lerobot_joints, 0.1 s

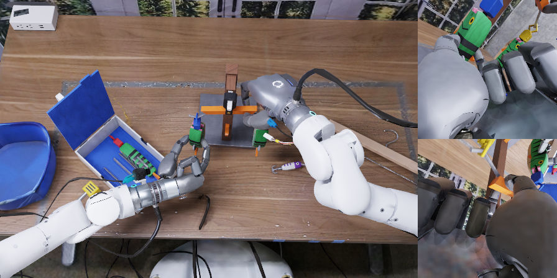R joints -12 -52 -48 -147 -37 -54 51, 510 -36 314, 14 17 -98, -99 7 -13, 10, tips -67 -152 223, -66 -169 224, -35 -148 128, -15 -150 123, 1 -156 118. L joints 15 72 86 -108 155 32 8, 503 80 168, 94 -25 23, -25 -97 0, 27, tips -57 152 220, -57 188 220, -27 155 120, -5 155 118, 13 161 109. Camera 53 51 1195, 40 -1 -92, -1 -100 0
{"right_j1.pos": -12.4, "right_j2.pos": -52.4, "right_j3.pos": -48.5, "right_j4.pos": -146.8, "right_j5.pos": -36.7, "right_j6.pos": -54.1, "right_j7.pos": 51.2, "right_grip.pos": 11, "right_thumb_x.pos": -66.9, "right_thumb_y.pos": -151.5, "right_thumb_z.pos": 222.5, "right_index_x.pos": -65.9, "right_index_y.pos": -169.3, "right_index_z.pos": 224.1, "right_middle_x.pos": -34.7, "right_middle_y.pos": -147.9, "right_middle_z.pos": 128.2, "right_ring_x.pos": -14.9, "right_ring_y.pos": -150.1, "right_ring_z.pos": 122.9, "right_little_x.pos": 1.1, "right_little_y.pos": -156.3, "right_little_z.pos": 117.6, "left_j1.pos": 14.9, "left_j2.pos": 71.8, "left_j3.pos": 86.1, "left_j4.pos": -108.0, "left_j5.pos": 155.3, "left_j6.pos": 32.3, "left_j7.pos": 8.0, "left_grip.pos": 28, "left_thumb_x.pos": -56.8, "left_thumb_y.pos": 152.4, "left_thumb_z.pos": 219.7, "left_index_x.pos": -56.8, "left_index_y.pos": 188.5, "left_index_z.pos": 220.5, "left_middle_x.pos": -27.1, "left_middle_y.pos": 154.9, "left_middle_z.pos": 119.8, "left_ring_x.pos": -5.2, "left_ring_y.pos": 155.0, "left_ring_z.pos": 117.9, "left_little_x.pos": 13.0, "left_little_y.pos": 161.3, "left_little_z.pos": 109.2}

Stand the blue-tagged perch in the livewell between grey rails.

{"right_j1.pos": -12.4, "right_j2.pos": -52.4, "right_j3.pos": -48.5, "right_j4.pos": -146.8, "right_j5.pos": -36.7, "right_j6.pos": -54.1, "right_j7.pos": 51.2, "right_grip.pos": 0, "right_thumb_x.pos": -66.9, "right_thumb_y.pos": -151.4, "right_thumb_z.pos": 222.5, "right_index_x.pos": -66.0, "right_index_y.pos": -169.4, "right_index_z.pos": 224.1, "right_middle_x.pos": -34.7, "right_middle_y.pos": -147.9, "right_middle_z.pos": 128.2, "right_ring_x.pos": -14.9, "right_ring_y.pos": -150.1, "right_ring_z.pos": 122.9, "right_little_x.pos": 1.1, "right_little_y.pos": -156.3, "right_little_z.pos": 117.6, "left_j1.pos": 14.4, "left_j2.pos": 74.2, "left_j3.pos": 85.8, "left_j4.pos": -108.5, "left_j5.pos": 154.0, "left_j6.pos": 33.9, "left_j7.pos": 9.5, "left_grip.pos": 0, "left_thumb_x.pos": -56.8, "left_thumb_y.pos": 152.3, "left_thumb_z.pos": 219.7, "left_index_x.pos": -56.8, "left_index_y.pos": 188.5, "left_index_z.pos": 220.5, "left_middle_x.pos": -27.1, "left_middle_y.pos": 154.9, "left_middle_z.pos": 119.8, "left_ring_x.pos": -5.2, "left_ring_y.pos": 155.1, "left_ring_z.pos": 117.8, "left_little_x.pos": 13.0, "left_little_y.pos": 161.3, "left_little_z.pos": 109.2}
